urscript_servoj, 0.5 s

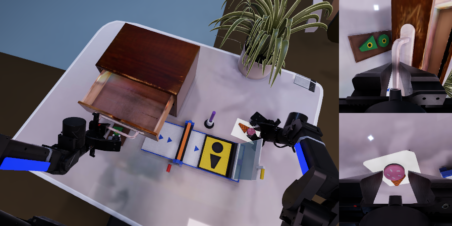R joints -10 164 135 -43 -29 -67, 558 -281 18, 23 44 -87, -87 49 1, 48. L joints 4 104 23 43 8 94, 355 283 149, 71 -4 -70, 70 -6 71, 13. Camera 225 -25 803, 36 14 -92, 32 -95 -2
servoj([-0.1789, 2.8653, 2.3483, -0.7455, -0.4986, -1.1738]) # right
rq_move(120) # right
servoj([0.0642, 1.8092, 0.4014, 0.7452, 0.1483, 1.6334]) # left
rq_move(217) # left

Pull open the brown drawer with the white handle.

rq_move(122) # right
servoj([0.0691, 1.8031, 0.3915, 0.7394, 0.1647, 1.6389]) # left
rq_move(255) # left
